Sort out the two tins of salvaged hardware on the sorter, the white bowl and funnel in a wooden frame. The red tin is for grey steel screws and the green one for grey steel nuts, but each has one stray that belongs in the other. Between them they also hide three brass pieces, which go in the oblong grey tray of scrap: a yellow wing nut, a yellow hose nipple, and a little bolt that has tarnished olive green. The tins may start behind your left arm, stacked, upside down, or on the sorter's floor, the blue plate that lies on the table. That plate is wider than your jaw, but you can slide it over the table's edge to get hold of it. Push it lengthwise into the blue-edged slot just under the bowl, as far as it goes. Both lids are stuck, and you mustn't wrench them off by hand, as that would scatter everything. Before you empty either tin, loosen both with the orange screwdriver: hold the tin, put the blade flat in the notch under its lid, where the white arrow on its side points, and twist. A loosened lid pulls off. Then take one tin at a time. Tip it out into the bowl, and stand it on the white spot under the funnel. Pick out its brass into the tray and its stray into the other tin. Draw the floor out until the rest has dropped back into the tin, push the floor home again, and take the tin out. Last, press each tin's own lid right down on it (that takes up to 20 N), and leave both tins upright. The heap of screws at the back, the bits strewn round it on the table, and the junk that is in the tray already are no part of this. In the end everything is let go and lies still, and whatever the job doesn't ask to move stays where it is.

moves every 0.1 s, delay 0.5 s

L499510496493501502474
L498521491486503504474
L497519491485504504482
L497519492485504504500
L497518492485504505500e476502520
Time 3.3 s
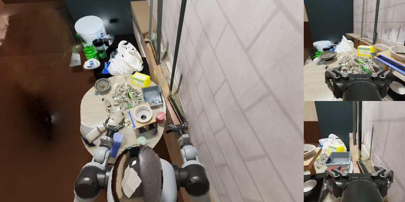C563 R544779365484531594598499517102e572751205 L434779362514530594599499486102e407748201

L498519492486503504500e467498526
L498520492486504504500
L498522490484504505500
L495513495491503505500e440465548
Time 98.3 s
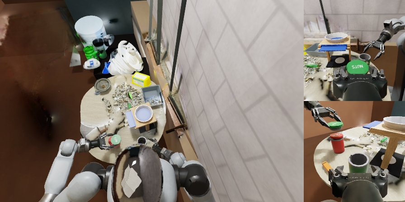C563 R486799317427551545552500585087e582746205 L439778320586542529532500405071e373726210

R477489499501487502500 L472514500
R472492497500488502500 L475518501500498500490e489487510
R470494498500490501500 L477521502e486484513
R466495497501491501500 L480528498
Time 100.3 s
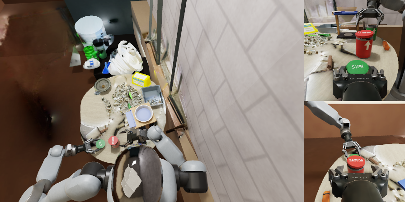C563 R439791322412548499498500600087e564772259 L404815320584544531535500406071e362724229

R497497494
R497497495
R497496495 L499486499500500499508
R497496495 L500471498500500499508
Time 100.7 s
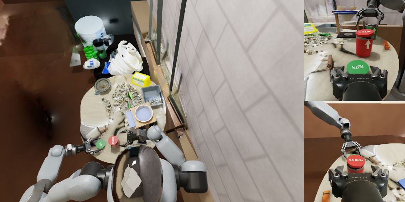C563 R439791322412548499499500600087e566772260 L404815320584543531535500406085e362725230

R497496495 L500477498500501500506
R497497494 L512486498501501499500
R497497494e507498505 L522490496501500497500
R498497496e508498506 L526490495501500497500
R499498497 L522492496501500497500
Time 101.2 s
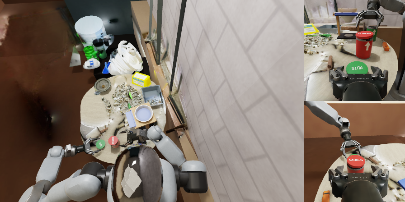C563 R439791322413548499499500600087e566772260 L404812319585543532536499407090e362723228

R498498497 L518493497
R498498497 L510496498
R498498497 L508497498500501499500e506507494
R498498497 L508497499e507509493
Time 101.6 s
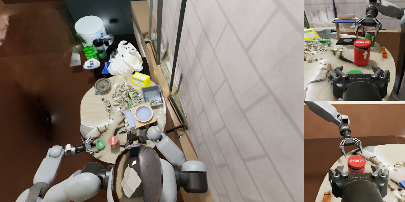C563 R439791321412548498498500600087e567771261 L409806319585540533536500407093e361719225

R498498497e506498505 L509496500501500498500
R499498498e507498506 L508496500
L508497499
L508497499
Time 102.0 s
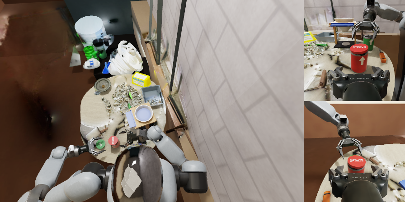C563 R439791321412548498498500600087e568771262 L415803318587538533535500407093e362719222

R499499498 L508498498500500499500
R499499498 L504498499
L502500499
hold
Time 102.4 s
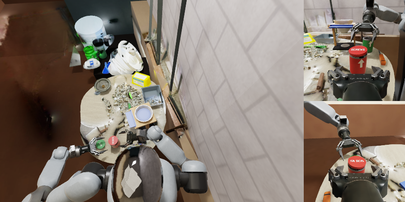C563 R438790321412548498498500600087e569771263 L418802318587536533535500406093e364721220

hold
hold
L508506502
L515513505
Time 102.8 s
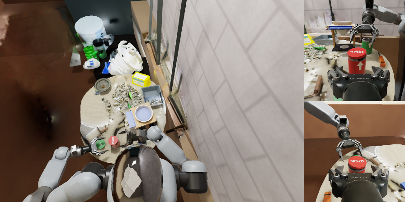C563 R438790321412548498497500600087e569771263 L420801317587535533535500406093e365722220

R490505501496500497500 L520513507
R479510501491500493500 L521511508
R475508501494499495500 L520508508
R477508501 L519505507
R488508500 L510502504e507510500
R494504500e501499508 L506501502e506508498
R495502502e504498510 L504501503
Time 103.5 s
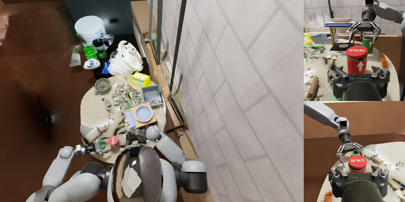C563 R436792320414551496498505600087e567771265 L426806320587536533535500406093e366726221

R498503501500500499460 L503500502500500500460
R500502500500500499460 L501500501500500500460
R500500500500500500460 L500500500500500500460
R500500499500500500460 L500500501500500500460
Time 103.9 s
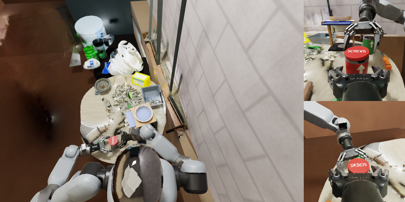C563 R429794320415553493497509600087e560772269 L432808321588536533535499406093e368730222

R500501500500500500460 L500500501500500500460
R500500500500500500460 L500500501500500500460
hold
hold
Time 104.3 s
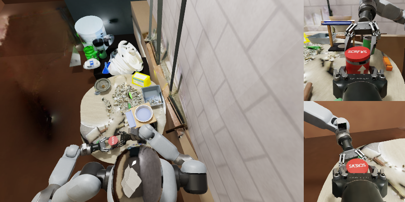C563 R428795321416553494498508600071e561772272 L433809322588535533535499406071e369731222

R500495500
R500490500
R499490499
R498488500503499503490
R498486499504499504490e508498502 L498501500
R498484499504499505490e509498502 L498502499
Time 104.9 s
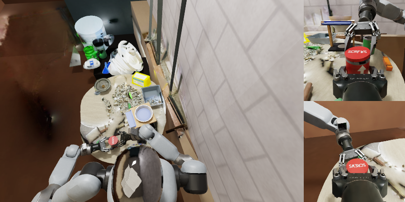C563 R428795321416554494498508600071e561772272 L433809322588535533535499406071e369731222

R499490500504500503490
R500493500504500503490
R500491499504500504490
R501495500503500502490
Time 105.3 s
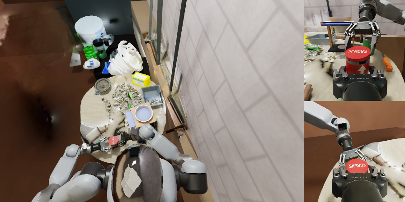C563 R428793320415553494498507600071e562772272 L434808322588535533535500406071e369731222

R500497501e506498504
R500499502e505498506
hold
hold
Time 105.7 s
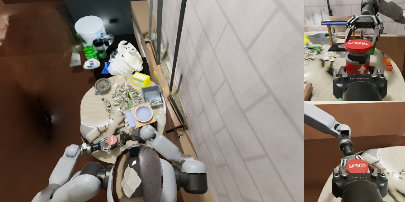C563 R428788320413548497497502600071e564771271 L433809322588535533535499406071e369731222

hold
hold
hold
hold
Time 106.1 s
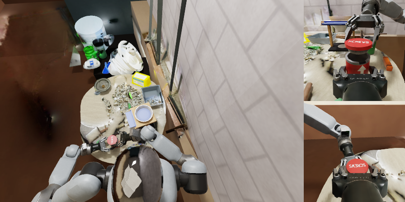C563 R428788320412548497497500600071e566771271 L433809322588535533535499406071e369731222

hold
R513496494500504500490
R526493489500508500490
R532492484499509500490
R532491486500510500490
R527493490500509500490 L501485502501500501490
R522495493500507500490 L502470503502500501490
R521495497500507500490 L504460505504501501490
R514497498500505500490 L504472504503501501490
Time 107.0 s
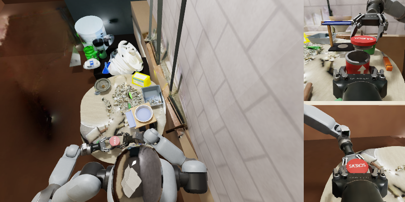C563 R434786318412547504504500600071e571770264 L433809322588535533535499406071e369731222

R514498500500505500490e502495477 L506472505504502502490
R518498503500507500490e503493473 L506466507505502503490
R521497503500508501490 L507460509507502504490
R514498502500505500490 L506472505505501503490
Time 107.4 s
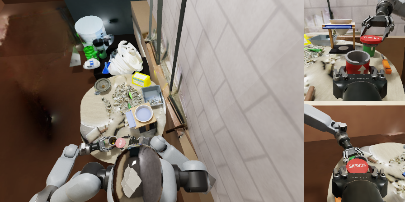C563 R445784315413548514516500599071e580767250 L433802322587536534536501407071e367727220

R515500503500505500490 L506472505505501502490
R519499507500508500490 L506467506505501503490e495484497
R522501507499509500490e500491473 L507461508506502504490e494482497
R514499504500506500490e497494480 L507473504505502503490
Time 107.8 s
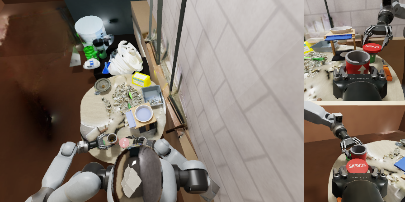C563 R451783315415547522525500597071e582764241 L434790324586538534534507406071e366721217

R515500506500507500490 L507472505505501502490
R519498509500509500490 L507468507506501503490
R522499509500509500490 L509462509508502504490e496489500
R526499510500510500490 L513465510509503505490e493489506
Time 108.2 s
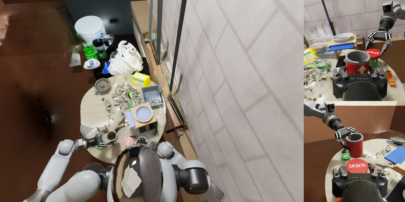C563 R457783317417547529533500594071e585761235 L435780326584540536534514407071e365717215

R531501512500512500490 L516467513510505507490
R521500507500509500490e492490477 L512477509507504504490
R522501507500509500490e489490476 L515484513509504504490
R528499512500512500490 L520487519513505507490
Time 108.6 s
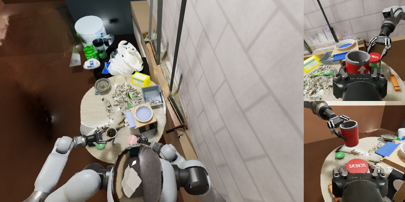C563 R465783321421547539544500590071e585757225 L436767330583542538531523408071e364713214

R535501514499514499490 L527488522516508508490
R534499513500514500490 L529494522516508508490e480483540
R533501513500514500490 L528499522515508508490e480475545
R531503511499513501490 L529500521514509508490
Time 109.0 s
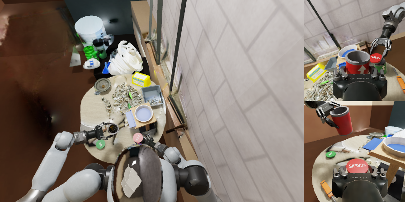C563 R475783325427547550557500582071e584753216 L440757334581544539524536410071e361710217

R527506510500509501490 L528499522514508507490
R524511508500506500490 L526499523515508508490
R520519505500501499490 L525501523515508508490
R515523503500497499490 L525501524515508508490
